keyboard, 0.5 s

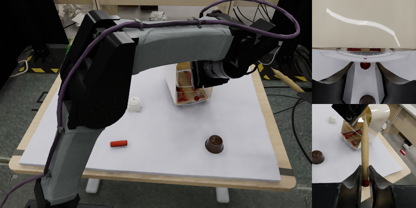R 328 361 347, -82 -1 57, 53 -39 75, 11. L 112 420 461, -21 63 74, 97 2 26, 36. Camera 557, -2 75 66, 100 3 0

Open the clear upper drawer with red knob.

R> x11 L> a1
